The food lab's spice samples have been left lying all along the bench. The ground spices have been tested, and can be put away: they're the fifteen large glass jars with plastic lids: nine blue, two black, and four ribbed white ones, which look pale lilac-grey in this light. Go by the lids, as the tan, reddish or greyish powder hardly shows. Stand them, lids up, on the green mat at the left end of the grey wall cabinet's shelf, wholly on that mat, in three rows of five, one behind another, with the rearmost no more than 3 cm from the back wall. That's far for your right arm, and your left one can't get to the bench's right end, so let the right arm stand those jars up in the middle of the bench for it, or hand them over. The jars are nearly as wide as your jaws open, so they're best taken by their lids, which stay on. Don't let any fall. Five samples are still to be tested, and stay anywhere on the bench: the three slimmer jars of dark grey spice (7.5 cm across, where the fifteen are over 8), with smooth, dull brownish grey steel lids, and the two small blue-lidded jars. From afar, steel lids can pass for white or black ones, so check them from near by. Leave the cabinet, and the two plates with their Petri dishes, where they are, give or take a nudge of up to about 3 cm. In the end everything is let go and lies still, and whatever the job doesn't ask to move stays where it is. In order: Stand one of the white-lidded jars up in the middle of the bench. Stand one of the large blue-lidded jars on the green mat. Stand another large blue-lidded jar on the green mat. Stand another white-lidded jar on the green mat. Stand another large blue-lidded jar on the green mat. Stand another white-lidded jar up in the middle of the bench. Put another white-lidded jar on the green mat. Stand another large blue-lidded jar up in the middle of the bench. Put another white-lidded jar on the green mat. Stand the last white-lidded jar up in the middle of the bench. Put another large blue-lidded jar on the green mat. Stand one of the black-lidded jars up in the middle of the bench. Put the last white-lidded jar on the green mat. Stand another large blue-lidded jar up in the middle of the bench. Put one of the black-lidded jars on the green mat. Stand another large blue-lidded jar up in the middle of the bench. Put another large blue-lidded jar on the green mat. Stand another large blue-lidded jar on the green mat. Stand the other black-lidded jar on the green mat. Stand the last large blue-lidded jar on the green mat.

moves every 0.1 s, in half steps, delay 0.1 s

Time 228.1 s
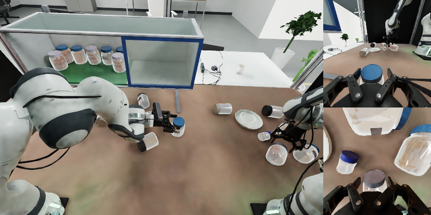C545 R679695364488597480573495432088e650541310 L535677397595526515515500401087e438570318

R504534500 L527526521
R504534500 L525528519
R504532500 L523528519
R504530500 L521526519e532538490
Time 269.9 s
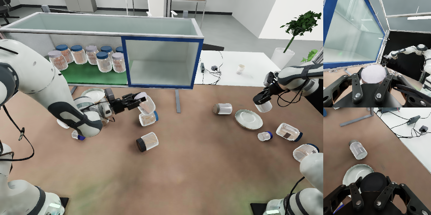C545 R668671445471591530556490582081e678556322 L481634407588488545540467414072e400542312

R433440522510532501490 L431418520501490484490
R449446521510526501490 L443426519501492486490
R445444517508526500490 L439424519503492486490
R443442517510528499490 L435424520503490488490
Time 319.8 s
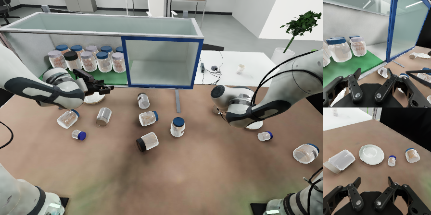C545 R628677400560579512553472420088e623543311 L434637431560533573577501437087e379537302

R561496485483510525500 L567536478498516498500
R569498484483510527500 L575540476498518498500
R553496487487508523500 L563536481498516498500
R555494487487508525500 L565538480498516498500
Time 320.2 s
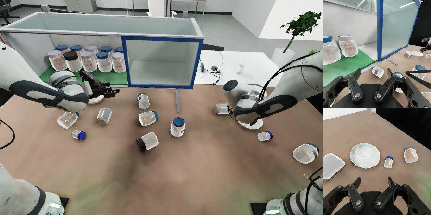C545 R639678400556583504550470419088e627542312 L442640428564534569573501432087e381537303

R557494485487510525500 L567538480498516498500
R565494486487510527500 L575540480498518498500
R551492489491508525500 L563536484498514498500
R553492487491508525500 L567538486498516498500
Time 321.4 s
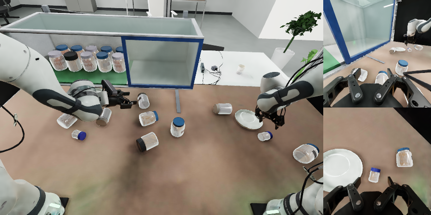C545 R675680393534592482545467417088e639542314 L470650417578535551555501416087e392540311

R556478493501504524500 L572542490498514498500
R566478490499506526500 L579544484498516498500
R550478495501504524500 L565540488498512500500
R554480493503504524500 L565542486498512500500
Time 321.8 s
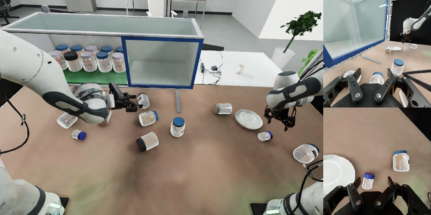C545 R685680390527594479546468417088e642542314 L478654413581536546549500413087e396542314

R556482491503504524500 L567542484498514500500
R565482486501506526500 L575544482498514498500
R552482493501504522500 L563540486498512498500
R557484489501504522500 L565542484500512498500
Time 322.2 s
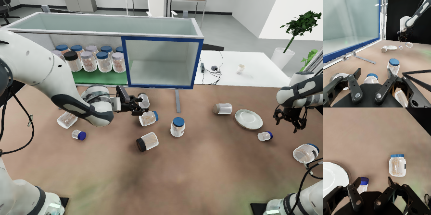C545 R695679386518596477546472416088e645542314 L487657410584536541544500410087e400544316

R559488487501504524500e530504504 L567544482500512498500
R571492482501506526500 L575546478500514500500
R560494491503504522500 L561542485500512500500
R561498489503504520500 L563542482500512500500
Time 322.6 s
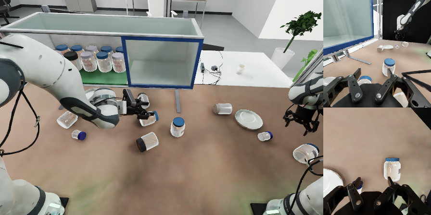C545 R706678380508597477546476414088e649542314 L496661405586537535538499408087e404546318

R559502489503504522500 L565544480502512500500
R565504484503504524500 L573546476502514500500
R556502493503502520500 L561542481502512500500e557532513
R559504489503502520500 L561542483502512500500e559534509
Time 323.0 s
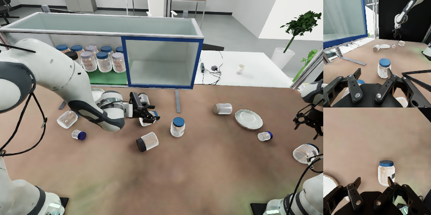C545 R715679375498597477545480413088e653543315 L505664401588537530533499406087e409548320

R556504491505502520500 L557542485502512500500
R554504491505500520500 L553540487502510498500
R552504493505500518500 L547536489500508498500
R538502500505500516500 L536532496500506498500
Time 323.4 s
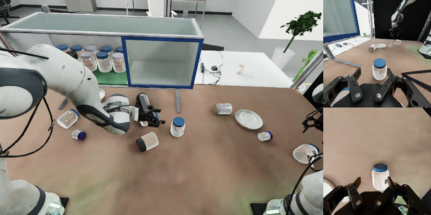C545 R723680370491597477546484412088e657545318 L512668397589537525527500404087e413551320

R530502506507500514500 L530530498
R523500511507500514500 L526526499500504498500e540524498
R519500511507500512500 L524526499e540522496
R519498513507500512500 L524524499500504498500
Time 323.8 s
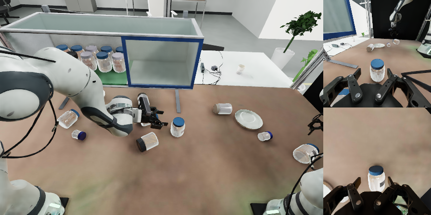C545 R727680367486596478546486412088e659547320 L515669395590537524525500403087e416552320

R517500513507500510500 L522524499
R517500513509500510500 L522524503
R517500513509500510500 L520522503498502498500
R513498515509498510500 L516522505
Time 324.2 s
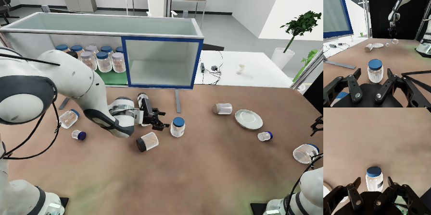C545 R730681365484596478545487412088e660547321 L518670394590538522524501403087e418553320

R509498520507498510500 L512520507e534520494
R505496524506498508500 L510520507e532518492
R503498526506500506500 L508520506
R501498526508500506500 L508518506
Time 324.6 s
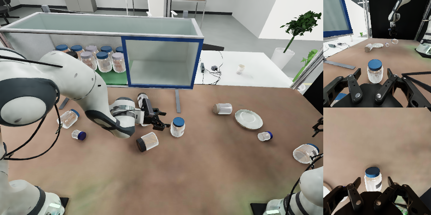C545 R731681365483596478546488412088e661548322 L518671394590538522523500403087e420554319

R501498526508500506500 L506516506
R503498520506498506500 L504516508
R503498512 L504512508
R502500506 L504506504
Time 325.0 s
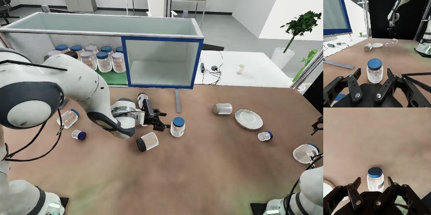C545 R731680367481596481546492412088e662548322 L519673394590537521523500403087e422555319

hold
L500496502
L498494502
L496494502
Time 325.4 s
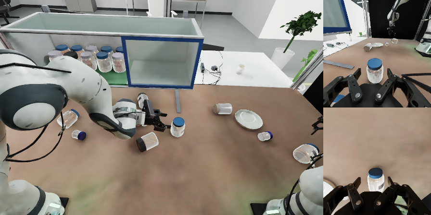C545 R731681368480596481547492412088e662549323 L520673395590537521523500403087e423556319

L498496500
L498496498
L498496498
L498496496
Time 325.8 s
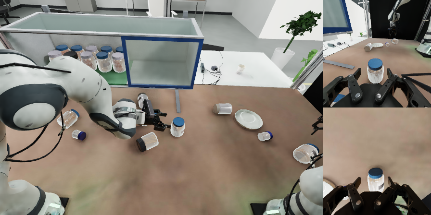C545 R731681368480596481547492412088e662549323 L520673395590537521523499403087e423556319

L498496496
L498496496
L498496496
L498496496
L498496496
L498496496
L498496496
L496498498
L496500496
L496500496
L496502498
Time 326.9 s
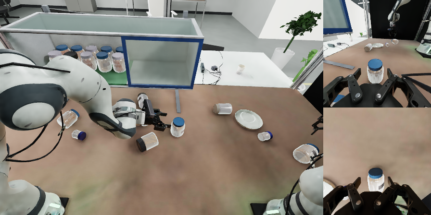C545 R731681368480596481547492412088e662549323 L519673395590537521523499403087e423556319

hold
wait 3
R494522494 L524508507
R489548489 L547518513
R487568487 L567526518
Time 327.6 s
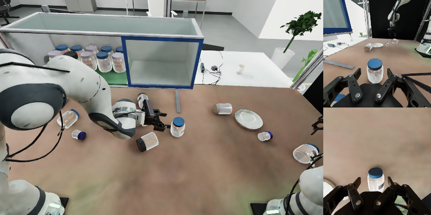C545 R730682367480596481546493412088e662549323 L520672394591536521523499403087e423556319

R489580487 L578538526
R495576490 L574548530
R500568492 L568552530e567564508
R504558494 L560550529e562560505
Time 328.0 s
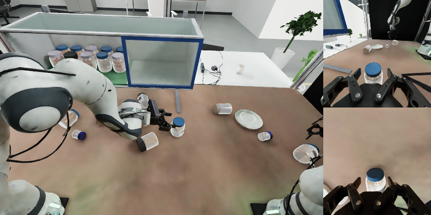C545 R727691365479596481546493412088e663551326 L529673395591535521523500403087e427560319

R506548496 L552546527
R506540498 L543538526
R508530500 L531532524
R508528500 L527530525
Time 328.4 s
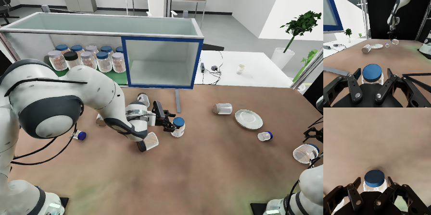C545 R726696364479596481546492412088e663553328 L534676396591535521522501403087e431564320

R506528500 L525528523
R506530500 L529530522e540540494
R506528500 L525530521e540538492
R508526500 L525532517
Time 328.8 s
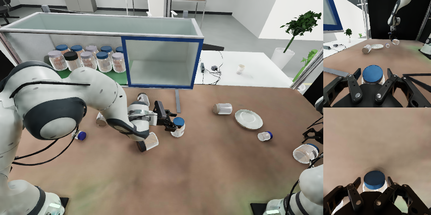C545 R726698364479596481546492412088e663554329 L535677398591536522523501403087e433565319

R508526500 L525530515
R508522500 L523528515
R508522500 L519526519
R508518500 L517526519
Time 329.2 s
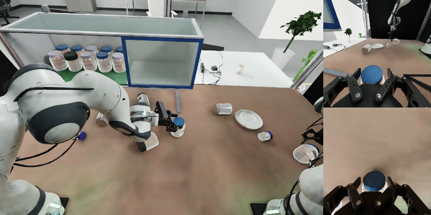C545 R726699363479596481546492412088e664554330 L537677397591536521523501403087e434566318

R508518502 L515526517
R508516502 L515526515
R508516502 L515524515
R508514500 L515524515
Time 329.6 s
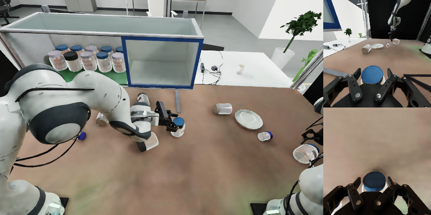C545 R726700363480596481546493412088e664555330 L537678398591536522523501403087e435567319

R506510500 L513522513
R504506500 L509520510
R502500502 L504512504
R500498504
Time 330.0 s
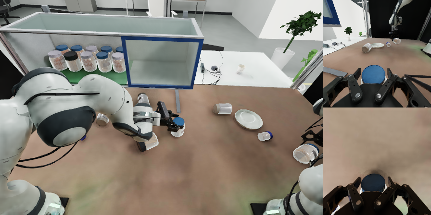C545 R727702363480596481547492412088e665555331 L539681400590537521523500403087e437570319

R500496504 L498496500
R500496504 L496492500
R500496504 L496492498
R500496504 L496494496
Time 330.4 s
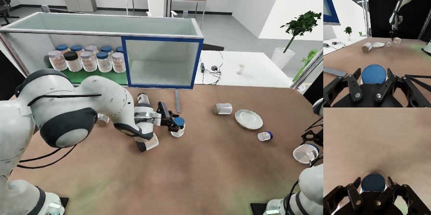C545 R727701363481596481547492412088e665555331 L539681400590537522523500403087e438571319

R500496502 L496494496
L496494496
L496494496
L496494496
L496494496
L496496496
